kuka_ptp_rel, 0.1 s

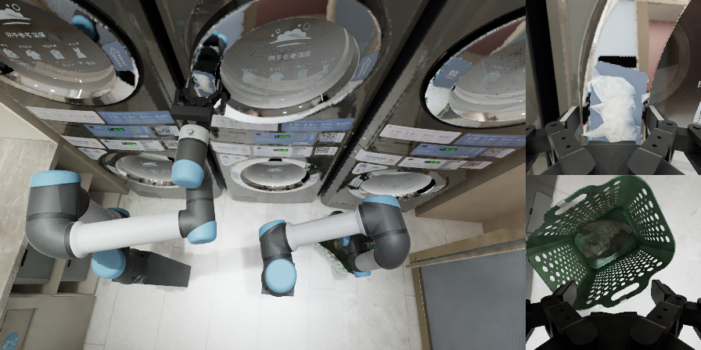R joints -257 -25 116 -180 -90 -6, 238 -764 528, 0 0 -100, -95 -32 0, 85. L joints -257 -86 86 -181 -13 0, 472 -56 1509, 100 0 0, 0 -100 0, 74. Camera -64 -263 2198, 37 3 -93, 8 -100 0

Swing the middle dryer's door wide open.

L: PTP_REL {A1 -0.22, A2 -0.13, A3 0.14, A4 -0.02, A5 0.22, A6 0.00}
L: GRIP(85.0)
